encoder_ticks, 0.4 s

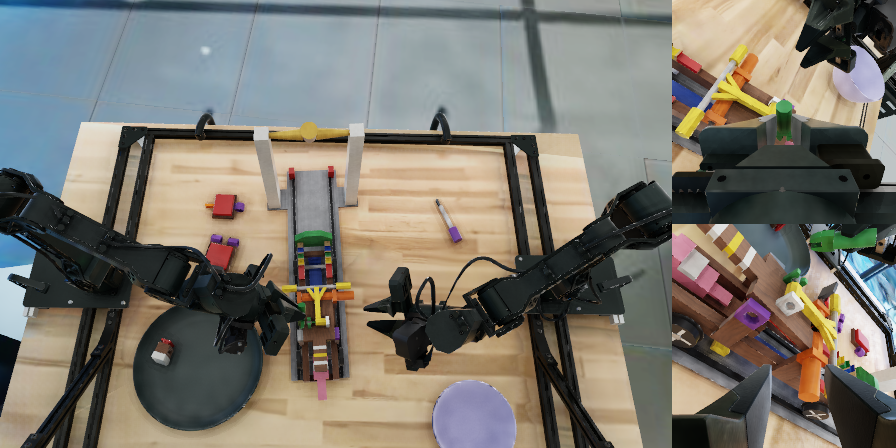R joints 28 84 36 14 34 -31, -92 -82 136, 17 87 -47, 71 23 67, 28. L joints -13 84 51 -4 -15 128, -96 51 171, -1 -80 -60, -76 -38 53, 12. Camera -307 -1 1037, 40 -1 -92, 1 -100 2
2370,3003,2463,2207,2439,1695,28,1903,3006,2628,2000,1876,3507,12

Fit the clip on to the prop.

2370,3003,2463,2207,2439,1695,29,1907,3021,2620,2045,1872,3631,0
